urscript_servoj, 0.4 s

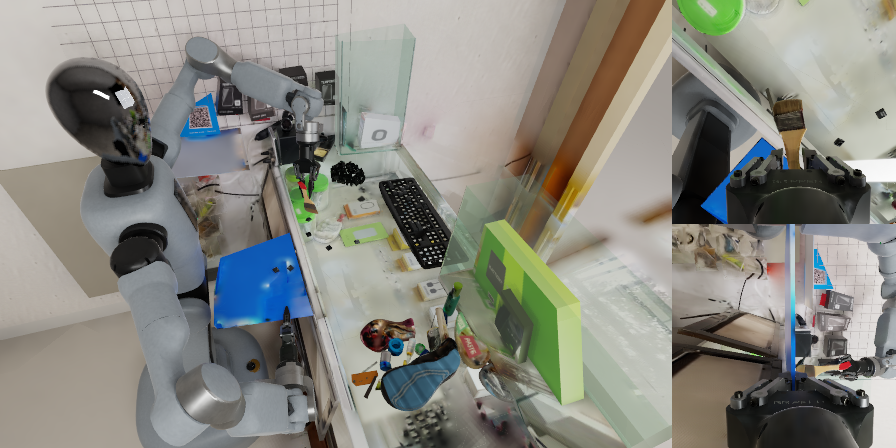R joints -153 -17 55 93 -61 24 74, 298 -207 -6, 15 99 0, 0 0 100, 4. L joints 114 49 -66 -90 125 16 -68, 448 135 124, -15 -41 -90, 78 -61 14, 23. Camera 255 -861 983, 20 68 -70, 96 -28 0
servoj([-2.6734, -0.2947, 0.9593, 1.6284, -1.0673, 0.4127, 1.3002]) # right
rq_move(244) # right
servoj([1.9813, 0.8525, -1.1572, -1.5779, 2.1881, 0.2847, -1.1953]) # left
rq_move(197) # left

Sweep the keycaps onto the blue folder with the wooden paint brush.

rq_move(255) # right
servoj([1.9814, 0.8528, -1.1166, -1.5458, 2.1798, 0.3055, -1.1853]) # left
rq_move(255) # left
